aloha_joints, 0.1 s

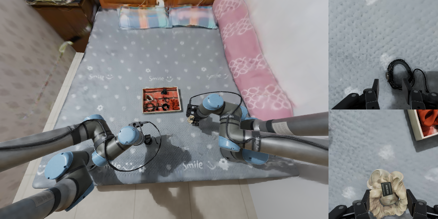R joints -20 -80 -137 -54 91 -4, 238 -252 84, 0 0 -100, 96 -28 0, 61. L joints -144 -89 -133 -49 89 -66, 108 136 66, 0 0 -100, 20 -98 0, 44. Camera 72 -3 766, 35 -4 -94, -5 -100 2
[-2.516, -1.551, -2.330, -0.860, 1.554, -1.150, 0.50, -0.353, -1.397, -2.392, -0.947, 1.588, -0.071, 0.70]

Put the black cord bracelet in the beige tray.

[-2.517, -1.551, -2.330, -0.860, 1.554, -1.150, 0.50, -0.361, -1.412, -2.374, -0.951, 1.588, -0.078, 0.25]
